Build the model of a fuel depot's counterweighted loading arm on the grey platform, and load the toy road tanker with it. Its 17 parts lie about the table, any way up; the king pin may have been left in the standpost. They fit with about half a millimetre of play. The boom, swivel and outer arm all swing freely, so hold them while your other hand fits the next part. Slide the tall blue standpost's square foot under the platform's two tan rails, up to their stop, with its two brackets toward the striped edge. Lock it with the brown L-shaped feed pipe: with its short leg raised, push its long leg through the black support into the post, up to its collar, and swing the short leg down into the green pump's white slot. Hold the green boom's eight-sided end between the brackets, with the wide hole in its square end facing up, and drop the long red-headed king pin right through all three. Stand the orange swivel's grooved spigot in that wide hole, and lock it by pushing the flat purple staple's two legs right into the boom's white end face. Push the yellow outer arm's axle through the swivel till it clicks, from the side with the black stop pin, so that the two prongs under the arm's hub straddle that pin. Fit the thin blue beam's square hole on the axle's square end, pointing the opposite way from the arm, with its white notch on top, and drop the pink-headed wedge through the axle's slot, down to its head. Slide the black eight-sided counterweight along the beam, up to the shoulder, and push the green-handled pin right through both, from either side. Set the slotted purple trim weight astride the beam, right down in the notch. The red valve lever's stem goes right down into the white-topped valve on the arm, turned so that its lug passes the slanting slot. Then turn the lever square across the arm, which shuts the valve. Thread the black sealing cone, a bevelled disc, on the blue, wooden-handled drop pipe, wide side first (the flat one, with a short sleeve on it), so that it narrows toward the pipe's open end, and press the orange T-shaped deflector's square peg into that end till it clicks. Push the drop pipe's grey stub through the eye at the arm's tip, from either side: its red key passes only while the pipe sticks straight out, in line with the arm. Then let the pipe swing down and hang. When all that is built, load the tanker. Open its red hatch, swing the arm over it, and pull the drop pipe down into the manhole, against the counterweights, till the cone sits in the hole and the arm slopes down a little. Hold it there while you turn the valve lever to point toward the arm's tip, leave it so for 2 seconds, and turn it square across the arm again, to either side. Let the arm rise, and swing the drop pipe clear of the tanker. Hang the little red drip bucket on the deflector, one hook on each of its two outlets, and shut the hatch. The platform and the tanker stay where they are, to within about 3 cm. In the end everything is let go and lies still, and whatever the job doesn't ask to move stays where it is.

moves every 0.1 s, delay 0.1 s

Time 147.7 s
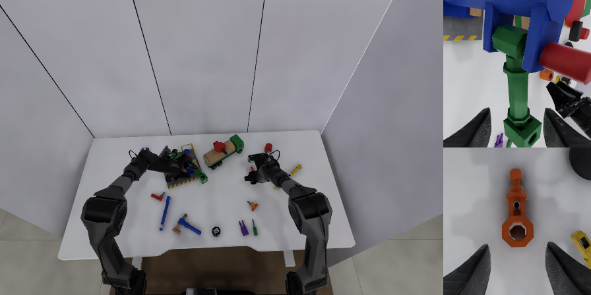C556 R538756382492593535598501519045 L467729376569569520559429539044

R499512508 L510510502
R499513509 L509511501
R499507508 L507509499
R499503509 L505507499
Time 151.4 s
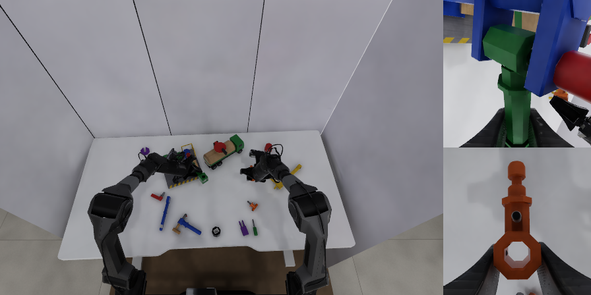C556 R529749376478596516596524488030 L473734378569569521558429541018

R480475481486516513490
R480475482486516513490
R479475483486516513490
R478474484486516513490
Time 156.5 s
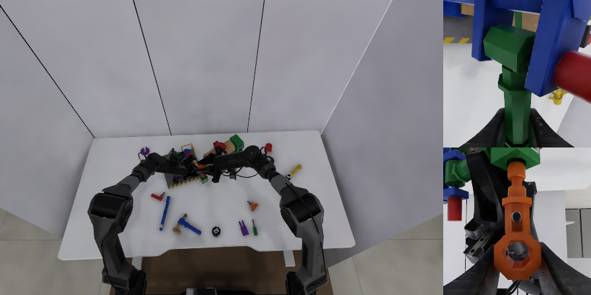C556 R474710370412547508492502400030 L473734378569569521558429541018

hold
hold
R500501500
R500503500501500500490
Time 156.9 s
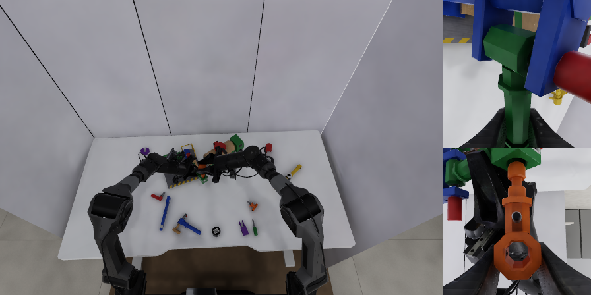C556 R474710370412547508492502400030 L473734378569569521558429541018

R500504500
R500505501
R499506501
R499508501
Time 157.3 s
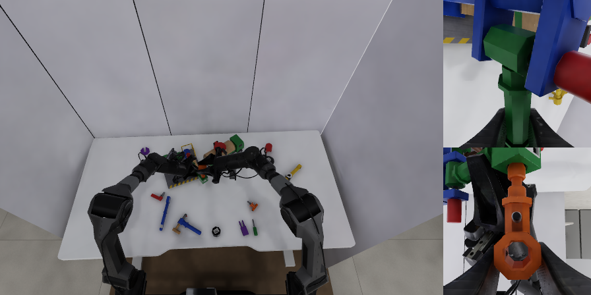C556 R474711370412546508493503400030 L473734378569569521558429541018

R500509501
R500510501
R500511501
R500509501
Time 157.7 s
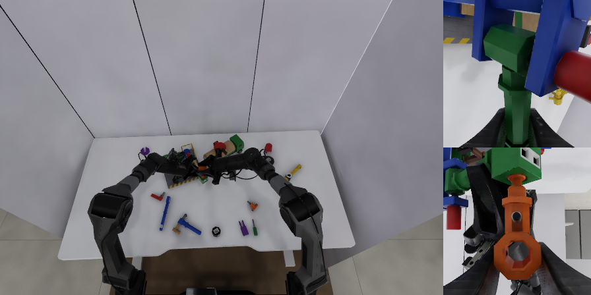C556 R474714370412547508493503400030 L473734378569569521558429541018

R499509501
R499509501
R500509501
R500508501
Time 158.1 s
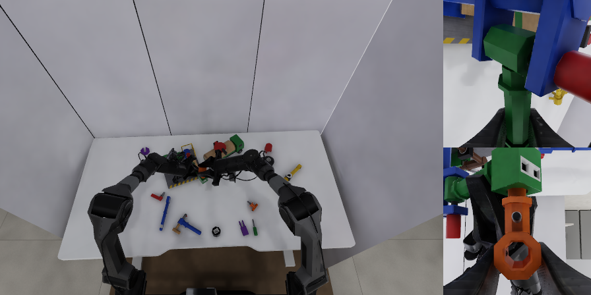C556 R474716370412546508493503400030 L473734378569569521558429541018

R500507501
R500504500
R500503500
R500503501
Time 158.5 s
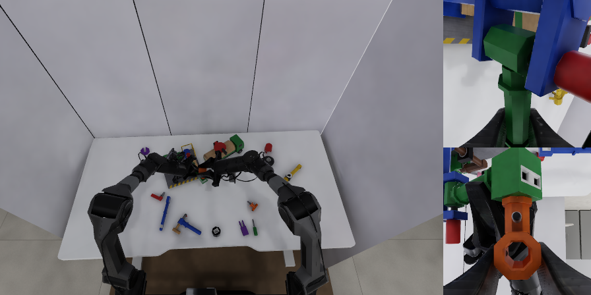C556 R474718370412546508493503400030 L473734378569569521558430540018

R500503501
R500503501
R500503501
R500503500
R500502500
R500502501
R500502500
R500502500
R500502500
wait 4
R500501500500500499516
R500501500500500499516
R500501500500500499513
R501497499
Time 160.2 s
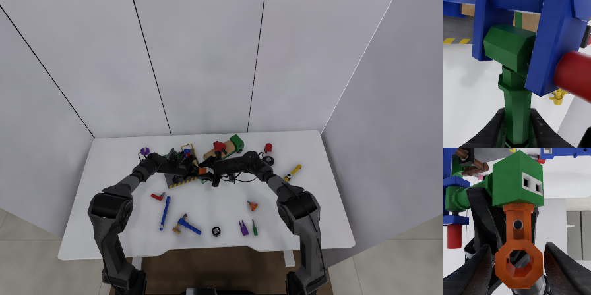C556 R474719370412547509492503400044 L473734378569569522558430541018

R501495499
R501495499
R501495499
R501495499
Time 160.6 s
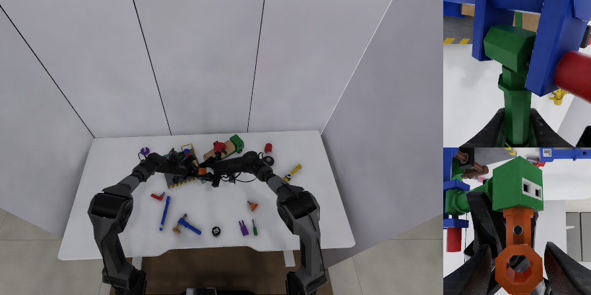C556 R474720370413548508492503400044 L473734378569569522558430541018

R500495499
R500496499
R500498500
hold
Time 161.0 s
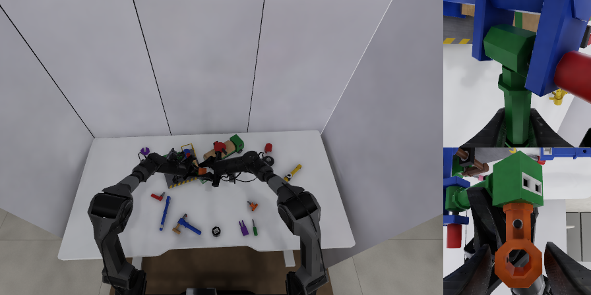C556 R474719370412547509492504400044 L473734378569569522558430541018

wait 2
R512494499500500500506
R523488498500500500506
R532486490502497498500
R536487483504495497500
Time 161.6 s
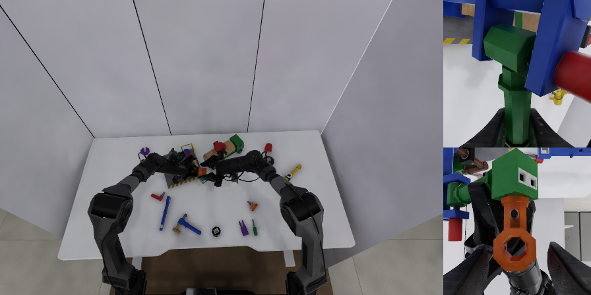C556 R478716369412547508493504400049 L473734378569569522558430541018

R525493485504495497500
R522500481507491495500
R522505477510487492500
R525509473512484490500
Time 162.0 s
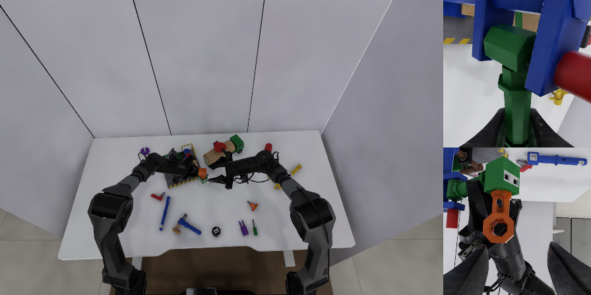C556 R487713362414551504502511401049 L473734378569569522558430541018

R525510473513483489500
R524512474514482489500
R524513475514482489500
R523513476514482489500
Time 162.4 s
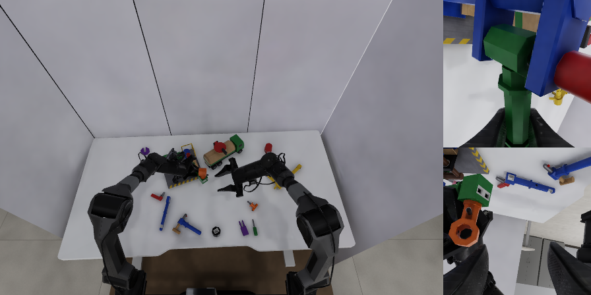C556 R494715354420560497520522405049 L473734378569569522558430541018

R522514476514482489500
R521514477514481489500
R520515478514481489500
R519516479514481488500
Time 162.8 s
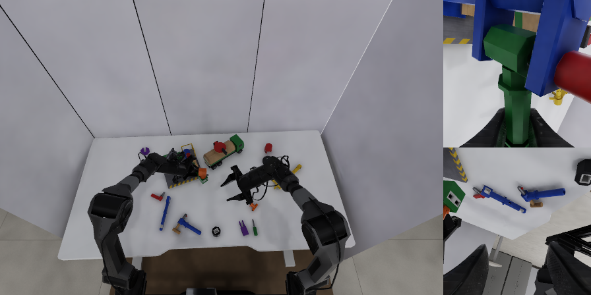C556 R501719346430570492541531415049 L473734378569569522558430541018

R518516479514481488500
R518516480514481489500
R517517481514482489500
R517517483515482489500
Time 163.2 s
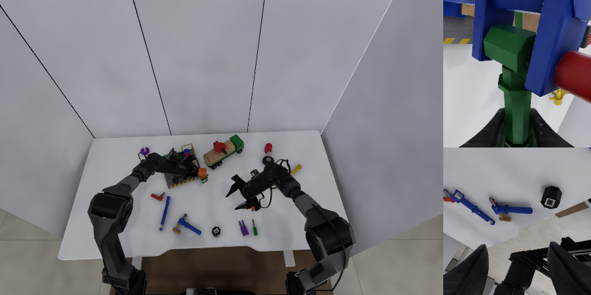C556 R508724338443581488564535432049 L473734378569569522558430541018

R516518485515482489500
R515518487516482489500
R515518487516482489500
R514518488516481490500
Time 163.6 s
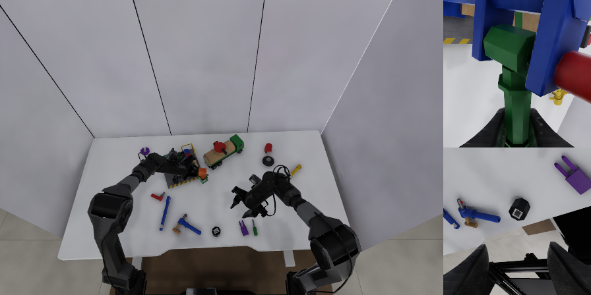C556 R513729331456589490581534452049 L473734378569569522558430541018

R514518489516481490500
R513519490516481490500
R512519490516482489500
R512519491516482489500
